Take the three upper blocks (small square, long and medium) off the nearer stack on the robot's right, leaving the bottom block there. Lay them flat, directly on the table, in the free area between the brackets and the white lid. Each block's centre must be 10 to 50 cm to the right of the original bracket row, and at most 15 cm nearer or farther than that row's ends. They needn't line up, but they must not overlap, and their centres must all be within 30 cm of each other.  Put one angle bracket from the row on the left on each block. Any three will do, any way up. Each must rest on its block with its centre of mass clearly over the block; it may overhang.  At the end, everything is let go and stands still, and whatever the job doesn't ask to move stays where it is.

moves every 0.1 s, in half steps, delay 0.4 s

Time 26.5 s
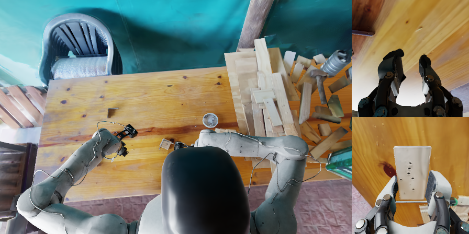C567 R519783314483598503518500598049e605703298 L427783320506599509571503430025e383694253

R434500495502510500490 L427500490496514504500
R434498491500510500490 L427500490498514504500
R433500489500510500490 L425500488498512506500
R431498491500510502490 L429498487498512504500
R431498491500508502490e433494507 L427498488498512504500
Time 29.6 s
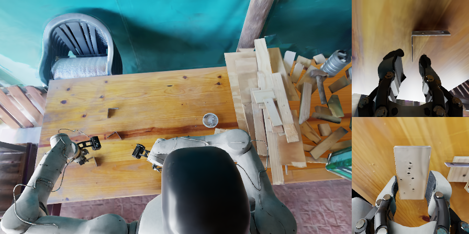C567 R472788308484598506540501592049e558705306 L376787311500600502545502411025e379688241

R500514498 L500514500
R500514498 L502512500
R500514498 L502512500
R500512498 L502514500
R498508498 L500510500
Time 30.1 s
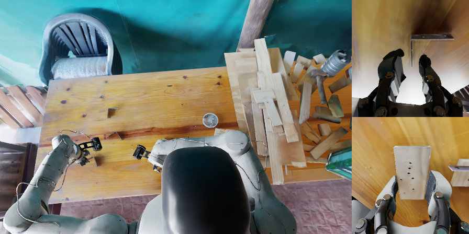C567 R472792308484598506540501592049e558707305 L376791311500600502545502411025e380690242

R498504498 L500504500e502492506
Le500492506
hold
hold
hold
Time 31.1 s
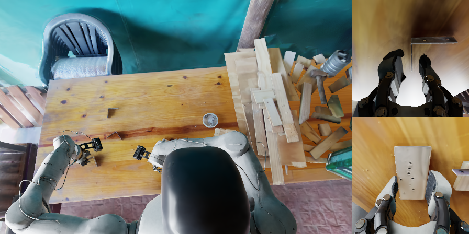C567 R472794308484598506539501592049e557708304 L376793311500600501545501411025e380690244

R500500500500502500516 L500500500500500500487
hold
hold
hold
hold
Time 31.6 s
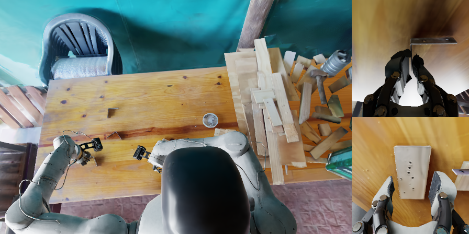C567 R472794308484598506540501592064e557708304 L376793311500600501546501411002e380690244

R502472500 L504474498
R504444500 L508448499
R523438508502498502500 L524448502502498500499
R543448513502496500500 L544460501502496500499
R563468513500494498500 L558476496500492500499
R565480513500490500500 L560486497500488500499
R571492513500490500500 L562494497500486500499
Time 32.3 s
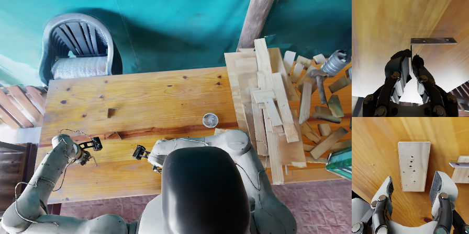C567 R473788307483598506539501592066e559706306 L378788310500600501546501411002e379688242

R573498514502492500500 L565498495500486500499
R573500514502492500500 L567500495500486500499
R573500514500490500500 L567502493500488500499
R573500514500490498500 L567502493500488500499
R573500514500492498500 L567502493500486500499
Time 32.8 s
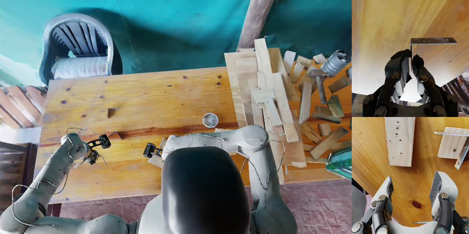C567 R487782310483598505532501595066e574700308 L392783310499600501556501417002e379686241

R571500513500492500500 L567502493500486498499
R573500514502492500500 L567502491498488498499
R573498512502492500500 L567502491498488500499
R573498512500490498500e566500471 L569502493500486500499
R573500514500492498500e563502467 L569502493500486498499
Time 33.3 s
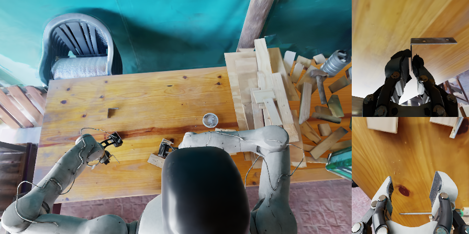C567 R505782312482598503523501597066e591697306 L408783309499600502567502426002e380688244

R569500511500492500500 L567502493498488498499
R569500509500492500500 L565500493498488500499
R571498511500492500500 L567500493500486500499
R573498512500492500500 L569502493500486500499
R573500514502492500500 L567502491500486498499
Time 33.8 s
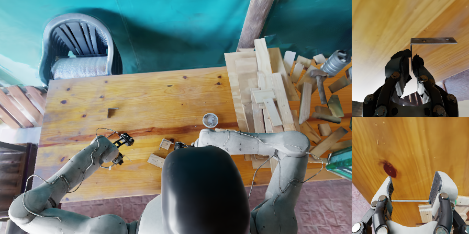C567 R523782315482598502514501599066e607696299 L425783308499600501576502435002e382691249

R573500512502492500500 L567500491500486498499
R571500511500492498500e546502453 L567500491498486500499
R571498511500492498500e542504453 L569502493498488500499
R569500511500494500500 L567502493500488498499
R565500511500494500500 L561502493500488498499
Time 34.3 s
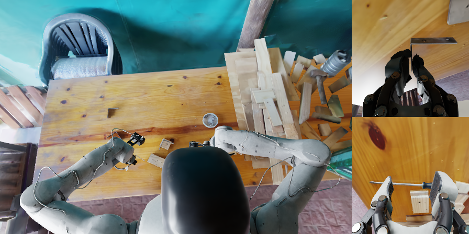C567 R540783317482598500505500600066e620693290 L441784307499600502584502446002e385695257

R557500510 L553500492498490500499
R547498510500498500500 L543500493498492500499
R528498506 L522500498e510492521
R524500506 L516502499e509486519
R524500504502498500500 L516500501
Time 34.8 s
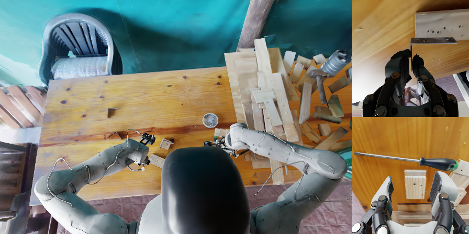C567 R557783319482598499496501600066e629693280 L457784305499600501590502457002e391700266

R526500506 L520500500
R520498505 L516500499500498500499
R518498503 L512500499
R516500503 L510500499e507488513
R516500503 L510500499e507486515
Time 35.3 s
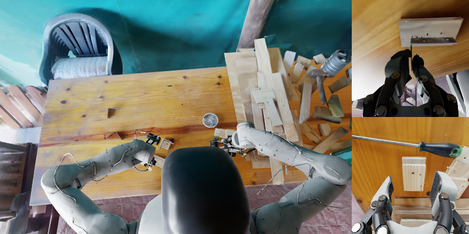C567 R563783320482598498494500600066e632692275 L463784305499600501591501460002e395700271

R516500503 L508500503
R516500503 L508500501500498500499
R510498503 L504500498
R506498502 L502500500
R504498502
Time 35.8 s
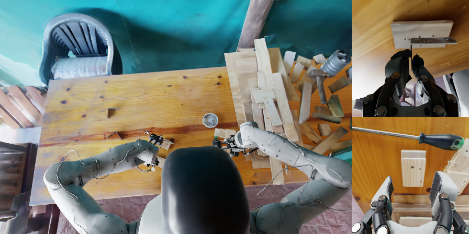C567 R567783320482598499494500600066e633692273 L466784304499600501592501460002e397699274

R504500502
R504500502
hold
hold
hold
hold
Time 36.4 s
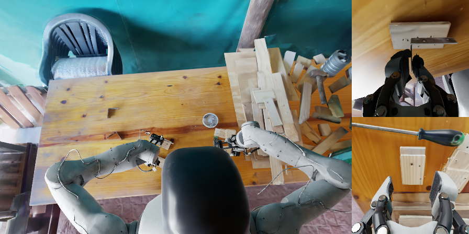C567 R568783321482598499494500600066e634692272 L467784304499600501592501461002e398700274

R506514500 L500512500
R508526501500502500500 L498520500
R510530497 L498522498
R504518496 L498514498
R500516498 L498510498
R496518498 L498510500
R498518496 L498512500
R498516496498502500500 L500510500
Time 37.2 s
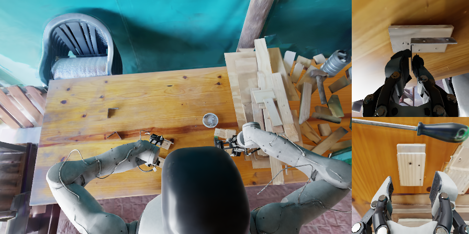C567 R570786321482598499495500600066e634693272 L467787305499600501592501461002e398701274

R498514498 L500510498e504494506
R496514498 L498510498e502494506
R498514498 L496508502
R498510498 L498504502
R498506498
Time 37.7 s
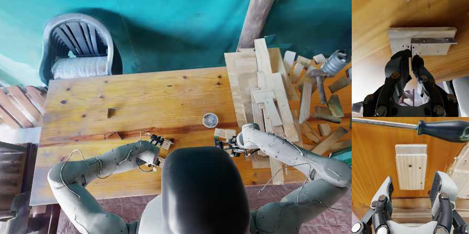C567 R570790321482598499496500600066e633694273 L467789305499600501592501461002e398702274

R496504498
R496502498
R496502498
hold
hold
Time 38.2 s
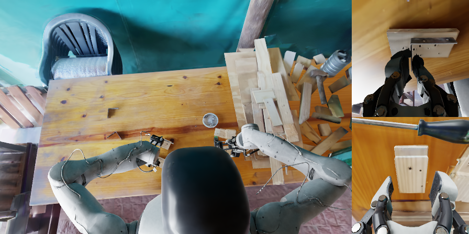C567 R570792321482598499497500600066e633694274 L467790305499600501592501461002e399701275

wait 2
R500500500500500500460 L500500500500498500525
R500500500500500500460 L500500500500498500525
R500500500500500500460 L500500500500500500518
R500500500500500500460
R500500500500500500460
R500500500500500500460
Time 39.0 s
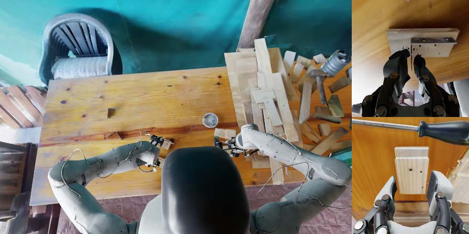C567 R570792321482598499496501600051e632694274 L467791305499600501592501461014e399701275

hold
R496474502 L494478504
R492446505 L487456507
R468444522502502500490 L472458524
R452460530504506500490 L457474533502504500500
R437478531502506500490 L447488536502508500500
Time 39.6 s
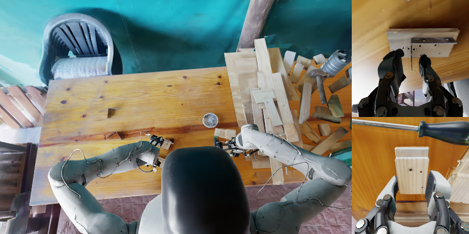C567 R570792321482598498496501600048e632694274 L467790304499600500592501461025e398701275

R437488533502508500490 L445492536500510502500
R437494533502510500490 L445496536500510502500
R437496531500510500490 L445498538502510500500
R436498529500510500490e457520541 L443500538502510502500
R435500531502510500490e455522539 L443500538500510502500
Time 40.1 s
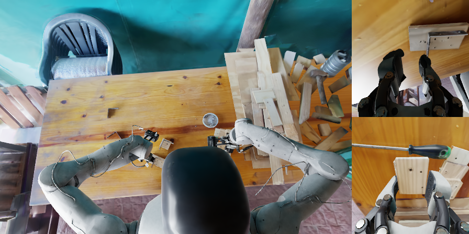C567 R560783325483598499501501600048e628693280 L459783310500600501590501456025e394696272

R434502527500510502490 L445498536500510502500
R436500529500510502490 L443498536500510502500
R438498529500510500490 L443500534500512500500
R438498529500510500490 L441500536502510500500e496482498
R436500529500510500490 L441498536502510502500e498482500
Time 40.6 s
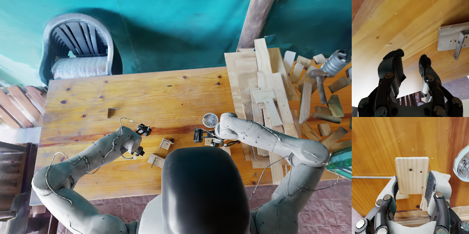C567 R544783333483598502511500599048e617696292 L446783319500600501584501446025e392693269

R436500529500512500490 L443496536500510502500
R436500529500512502490 L445498536500510502500
R436498529500510502490 L445500538502512502500
R436498529500510500490 L447500536502512500500
R434498529500512500490 L447498536500510500500
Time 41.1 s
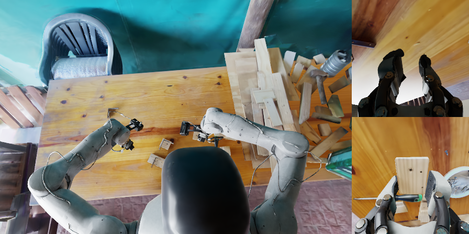C567 R528783340483599503521500598048e603698301 L433783327500600501577501437025e391690269

R436500529500512500490 L447498536500510502500
R438500529500510500490 L447498536502512502500
R442500528500510500490 L451500532502510500500
R450498522500510500490 L458500529500508500500
R461498517500508500490 L466498524500506502500
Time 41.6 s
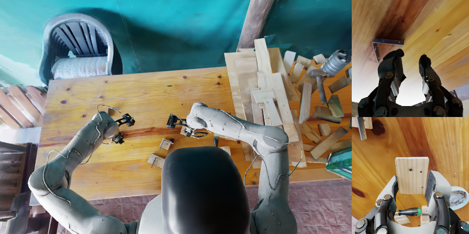C567 R511783347483598505531501595048e587700306 L420783336500600501570501428025e391689270

R477498510 L479498514
R481500509 L485498511
R481500511 L485500511500502500500
R477498508 L483500513
R483498507500502502490 L485500511
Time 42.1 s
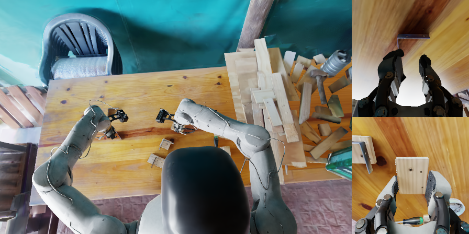C567 R499783353484598506538500593048e573701308 L410783342499600501564501423025e394690272

R486500505 L487500507
R488500505 L490500505500502500500
R488498505 L490500505
R488498505 L489500507
R488498505 L490500505
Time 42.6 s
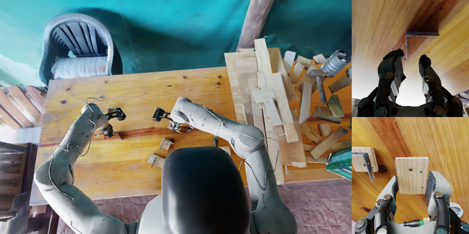C567 R495783355484598507539500592048e568701308 L407783345500600501563501422025e395690274

R492498503 L494500504
R496498502
hold
hold
hold
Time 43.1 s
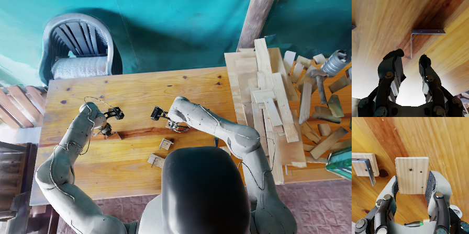C567 R493783356484598507539500592048e564702307 L405783346500600501562501422025e395690275

R500518500 L498518498
R500532500 L496530496500502500500
R502536498 L497532492
R502522500 L498518494
R502518500 L500516498
R502518502 L498516500
R502520500 L498518498
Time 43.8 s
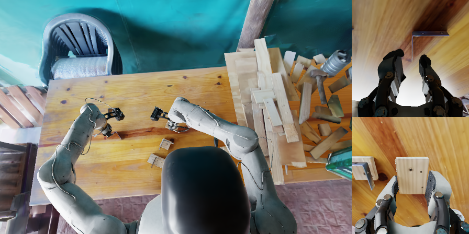C567 R492787356483598506539501592048e563703307 L404786346500600501562501421025e396691275

R502516500 L498514498
R502514500 L500512498
R504514500 L500512500
R504514500 L500512500
R502514500 L500512498
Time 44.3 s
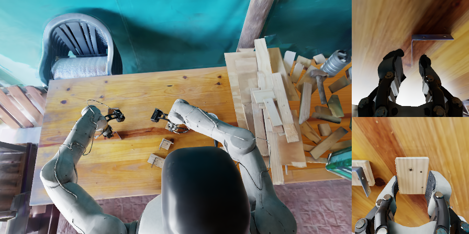C567 R492791356483598506539501592048e561706306 L404791346500600501562501421025e397693275

R502508500 L498506498
R502504500
hold
hold
R502502500500502498519 L500500500500500500475
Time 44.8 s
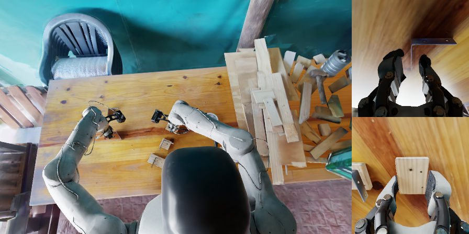C567 R492794356483598506539501592048e560707306 L404793345500600501562501421025e398694276

R502502500500502498519 L500500500500500500475
R502500500500500500517 L500500500500500500486
hold
hold
hold
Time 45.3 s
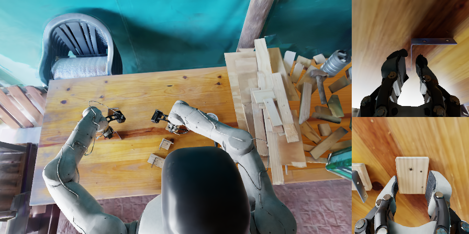C567 R492794356483598506540501592056e560707306 L404793345500600501562501421008e398695276

hold
R500480500 L504474500
R500462500 L508446501
R504450502 L529444508502498500499
R510450501 L551458512502494500499
R522454500 L569478509502492500499
R528460496 L573486510502490498499
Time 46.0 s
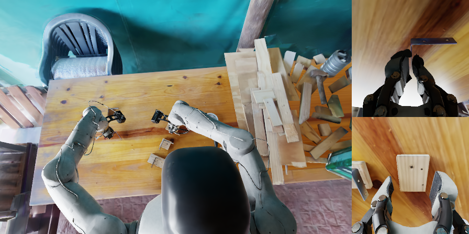C567 R492793356484598506540501592066e562706306 L405791345499600500561500421002e397694276

R537468495 L574494506500490498499
R539472493 L570496507500490500499
R540476495 L574498508500490500499
R542478495 L574498508500488498499
R543482493 L572500505500488498499
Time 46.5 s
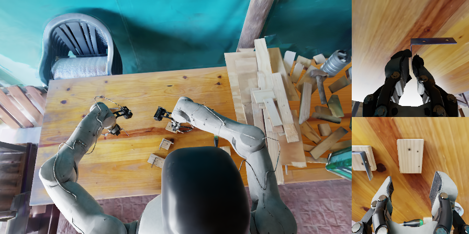C567 R498783355484598506540501592066e570701308 L418784346499600501568501426002e398691277

R543482491 L570500505500488500499
R543482491 L572500503500490500499
R543482493 L574500506500490498499
R545484493 L574500504498488498499
R545482493e543476491 L572500505498488500499
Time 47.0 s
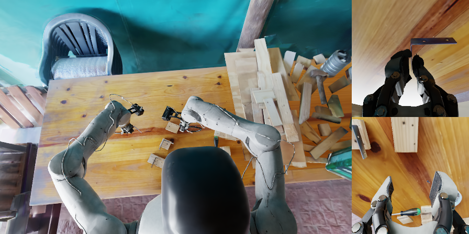C567 R509778353484598506540501592066e583699307 L435783349499600501576502435002e404692282

R543482493e541476489 L570500505500488500499
R545482493 L570500505500488500499
R545486491 L570500505500488500499
R547486491 L572500505500488498499
R547486491 L570502503500488498499
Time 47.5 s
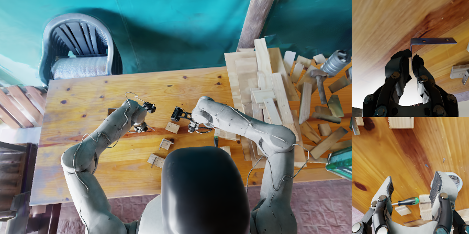C567 R520775351483598506540501592066e594696305 L453784350499600501583502444002e412694288

R545484491 L568502505500488500499
R541486493 L564500505498488500499
R535488495 L556498504498490500499
R529490494e521480490 L544500503500492500499e535492513
R516494497e510480495 L526500500e519488509
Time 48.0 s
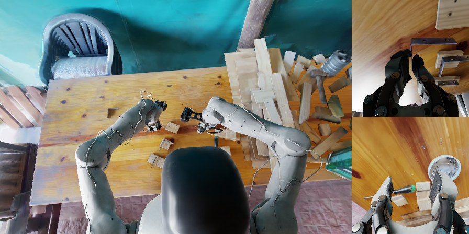C567 R531771349483598506540501592066e604693301 L470784352499600502588502453002e423696293

R514492499 L516498505
R512492497 L518498505
R512494497 L524498502500498500499
R510496499 L518498501
R510496499 L514498501
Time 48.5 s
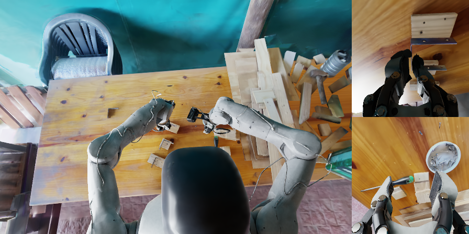C567 R538770347483598506540501592066e610690298 L481784352499600501591502459002e432696296

R510496499 L512498501
R508496499 L514498501500498498499e512488505
R508496499e504484498 L514500499e514486505
R506496498e504482498 L508498505
R506496500 L504498502
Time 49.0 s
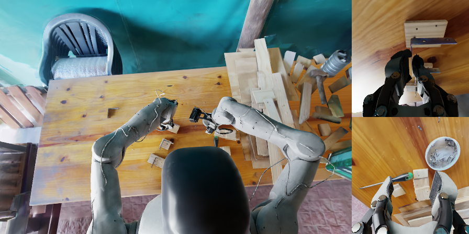C567 R541769347483598506540501592066e612689297 L485784353498600501592502460002e436696297

L502498502
hold
hold
hold
hold
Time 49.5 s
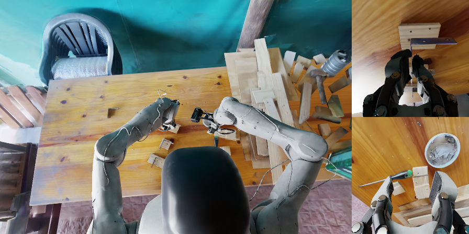C567 R543768347483598506540501592066e613687296 L487784353499600501592501461002e438695298

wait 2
L500510500
L500518500
L498522498
L498514498
L498512498
L500512498
L500516498
L498516498
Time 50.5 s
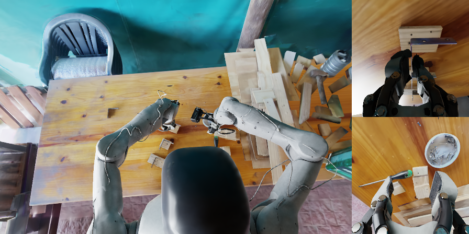C567 R543768347483598506540501592066e613687296 L487787353499600501592501461002e438696298

L498514498
L498512498
L500508500
L500504498e506494502
hold
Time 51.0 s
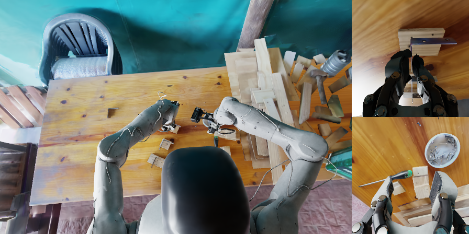C567 R543768347483598506540501592066e613687296 L487789353499600501592501461002e439698298

hold
hold
hold
hold
hold
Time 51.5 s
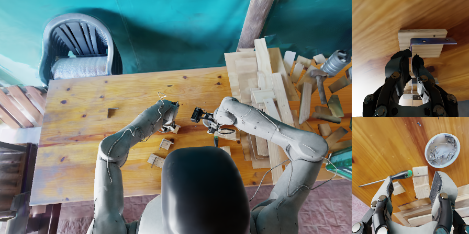C567 R543768347483598506540501592066e613687296 L487791353499600501592501461002e440697298

L498500500500498500527
L500500502500498500527
L500500502500500500520
hold
hold
hold
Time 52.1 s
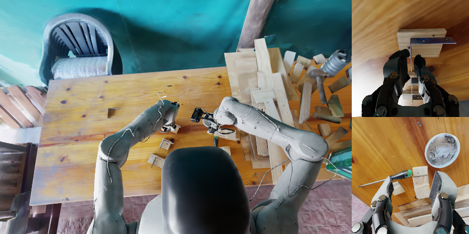C567 R543768347483598506540501592066e613687296 L487791353499600501592501461015e440697298

hold
L498468500
L496438500
L486424505
L476426502
L464432501
L460434501
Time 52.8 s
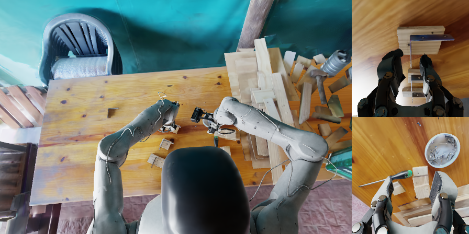C567 R543768347483598506540501592066e613687296 L487787353499600501592501461027e438695298

L454438501
L452438500
L450440500
L450440500e465450485
L470464500e481464491
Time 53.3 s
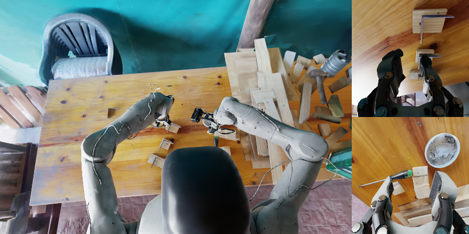C567 R543768347483598506540501592066e613687296 L480770353499600501592501461027e429685297

L486486503
hold
hold
hold
hold
